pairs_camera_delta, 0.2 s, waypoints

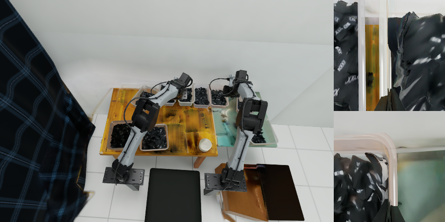R 394 -115 1152, -8 7 99, 99 12 7, 2. L 79 -99 1122, 11 6 99, 99 -1 -11, 2. Camera 969, 1 -52 -86

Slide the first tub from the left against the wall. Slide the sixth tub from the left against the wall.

R: position x=-8 y=-4 z=+7 rotation rx=+0.6 ry=-0.2 rz=+0.3 grip=-2 | L: position x=-1 y=-7 z=+2 rotation rx=+0.6 ry=+0.2 rz=+0.8 grip=-2
